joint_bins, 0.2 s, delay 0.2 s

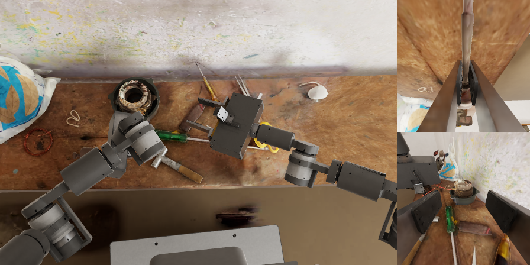R joints 135 -69 9 78 22 2 -151, 496 -37 150, 48 84 -25, 86 -50 -1, 64. L joints -126 -106 151 -61 -12 109 40, 430 220 38, 3 34 -94, -99 13 1, 7. Camera 76 0 1195, 33 -3 -94, -10 -100 0

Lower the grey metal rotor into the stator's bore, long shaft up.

128 128 128 128 128 128 128 189 125 128 127 124 126 134 128 0
